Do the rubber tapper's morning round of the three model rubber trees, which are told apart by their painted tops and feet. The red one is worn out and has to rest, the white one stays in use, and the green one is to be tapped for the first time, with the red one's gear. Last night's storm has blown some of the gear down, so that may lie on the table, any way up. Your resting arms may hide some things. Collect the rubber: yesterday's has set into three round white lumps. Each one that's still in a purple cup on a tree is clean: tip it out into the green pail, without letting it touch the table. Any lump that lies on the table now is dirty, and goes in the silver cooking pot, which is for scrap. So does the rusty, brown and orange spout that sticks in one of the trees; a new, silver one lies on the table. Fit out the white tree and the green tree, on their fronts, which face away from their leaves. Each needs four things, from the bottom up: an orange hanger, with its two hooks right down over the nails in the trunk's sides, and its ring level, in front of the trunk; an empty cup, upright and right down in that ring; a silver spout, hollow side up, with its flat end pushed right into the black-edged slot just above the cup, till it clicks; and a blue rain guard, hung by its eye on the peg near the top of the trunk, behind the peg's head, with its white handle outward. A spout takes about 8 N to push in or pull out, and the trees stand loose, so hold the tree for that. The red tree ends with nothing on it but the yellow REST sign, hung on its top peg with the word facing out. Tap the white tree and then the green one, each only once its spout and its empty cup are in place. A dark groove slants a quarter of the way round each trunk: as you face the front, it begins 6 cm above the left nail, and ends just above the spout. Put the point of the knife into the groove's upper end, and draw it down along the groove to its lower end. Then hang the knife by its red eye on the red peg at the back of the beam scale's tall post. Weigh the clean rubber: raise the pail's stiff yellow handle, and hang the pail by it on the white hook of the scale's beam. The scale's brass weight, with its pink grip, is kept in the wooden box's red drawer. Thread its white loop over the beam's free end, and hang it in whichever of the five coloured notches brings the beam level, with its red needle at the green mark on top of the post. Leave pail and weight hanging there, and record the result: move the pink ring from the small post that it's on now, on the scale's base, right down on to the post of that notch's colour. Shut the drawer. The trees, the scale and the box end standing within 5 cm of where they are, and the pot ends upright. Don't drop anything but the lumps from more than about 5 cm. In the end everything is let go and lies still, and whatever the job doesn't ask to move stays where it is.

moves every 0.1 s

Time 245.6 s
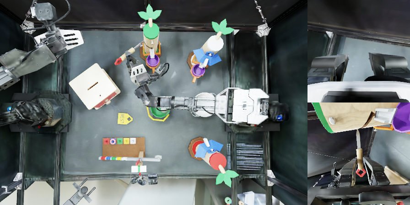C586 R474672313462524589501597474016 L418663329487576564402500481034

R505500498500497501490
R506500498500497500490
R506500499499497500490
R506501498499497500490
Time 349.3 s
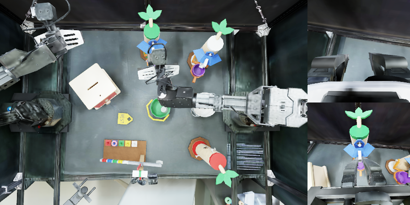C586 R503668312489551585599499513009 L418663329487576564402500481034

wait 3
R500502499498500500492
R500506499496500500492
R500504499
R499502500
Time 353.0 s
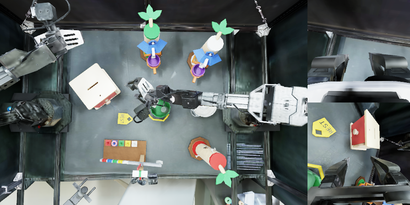C586 R474686277421559514453426548069 L418663329487576564402500481034

R487517477519463486500
R488516474519463486500
R489515472520462487500
R491514472520463487500
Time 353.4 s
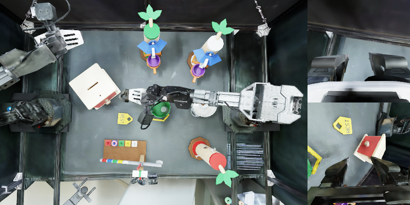C586 R470690269429570496430429500069 L418663329487576564402500481034

R491513473520464487500
R492512470521463487500
R493512470521463487500
R494512470521463486500
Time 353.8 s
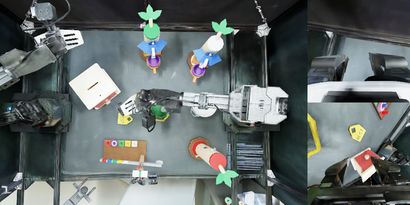C586 R467692260445583488432447449069 L418663329487576564402500481034

R494511470520463486500
R495511470520463486500
R496511470520463486500
R498511471519465487500
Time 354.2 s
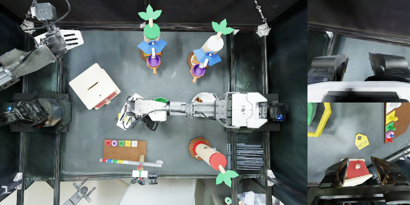C586 R466695251465593491459475412069 L418663329487576564402500481034

R498511473517467487500
R499510478514472489500
R500509482511477491500
R501509489508485493500
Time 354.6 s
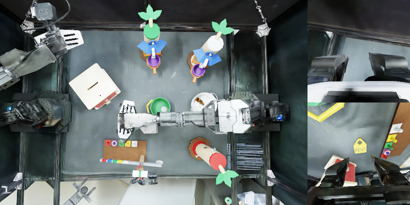C586 R466698245478598498488496401069 L418663329487576564402500481034

R502510493505491494500
R502507495502495496500
R501505494500497498500
R500503494
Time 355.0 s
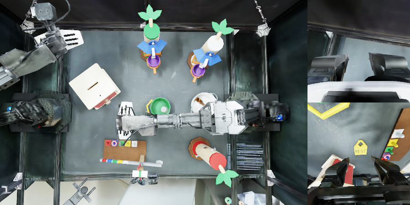C586 R466699245482598501493499400069 L418663329487576564402500481034

R500502494
R501504494
R500503494
R500503494
R500503494
R500503494
R500503495
R500503495
R500503494
R500503494
R500503494
R500503494
R500502494
R501503494
R500503494
R501501496
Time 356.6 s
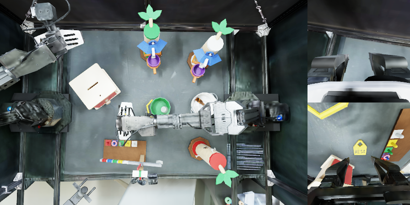C586 R466700244482598500494499400069 L418663329487576564402500481034

R500501497
R501501497
R500501497
R500500497
R500500497
R500501497
R501510497
R501519498500501499500
R500528497
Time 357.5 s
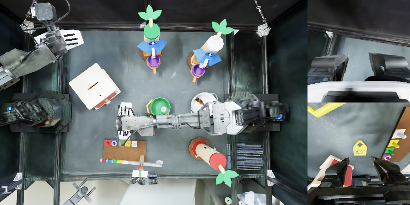C586 R465703244482598500494499400069 L418663329487576564402500481034

R501533496
R501528497
R499521498
R500512499
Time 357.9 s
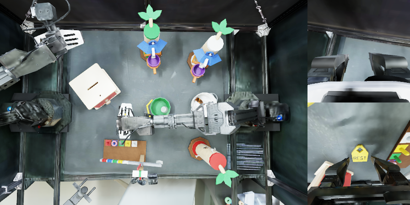C586 R465711244483599501494500400069 L418663329487576564402500481034

R500506499
R499500498
hold
R499499499500500501470
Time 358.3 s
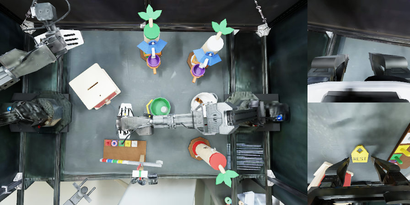C586 R464711244483599501494500400063 L418663329487576564402500481034

R499498499500500501470
R500498499500500501483
R501500498500500500488
R501500499499500500488
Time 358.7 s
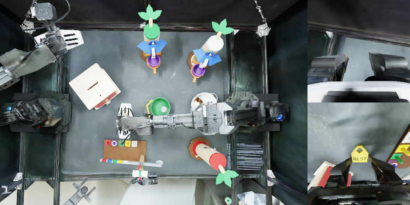C586 R464711244482598501494500400053 L418663329487576564402500481034

R501498499499500500488
R500494499500500501490
R499488499
R499475499
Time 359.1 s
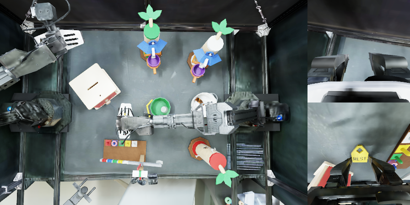C586 R464711244483599501494500400053 L418663329487576564402500481034

R499464498
R504462500496503501490
R510468500493505499490
R528470497485510493490
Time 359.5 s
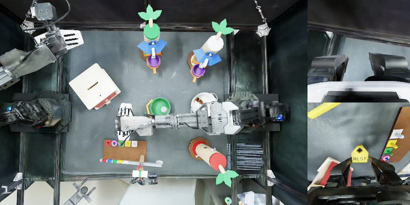C586 R467702243485599496492494401052 L418663329487576564402500481034

R545469495478515488490
R564466492472520481490
R576465488468522476490
R582465484467522472490
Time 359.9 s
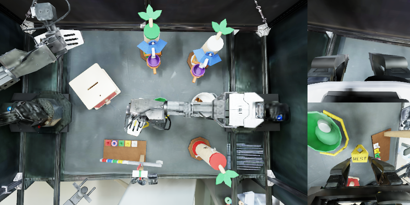C586 R488692240504594465465469411052 L418663329487576564402500481034

R584467483467522470490
R585467481469522468490
R584468481471521466490
R583468481472520464490
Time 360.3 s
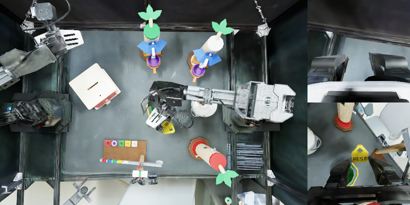C586 R517681235523570432431462438052 L418663329487576564402500481034

R581469481473518462490
R575470481475516461490
R570471481476513462490
R556477482480510467490
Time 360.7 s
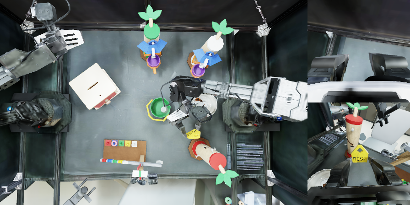C586 R542672230533536412410484460052 L418663329487576564402500481034

R544481483483507472490
R531489481489504481490
R522493479492502487490
R515496480496501493490
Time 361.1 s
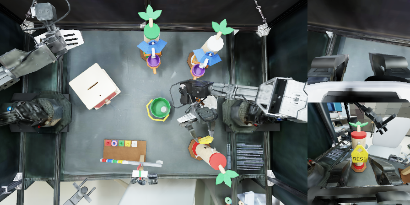C586 R552669225534519408406498465052 L418663329487576564402500481034

R510497481498501497490
R506498488
R504499493499501497490
R503500497499501496490
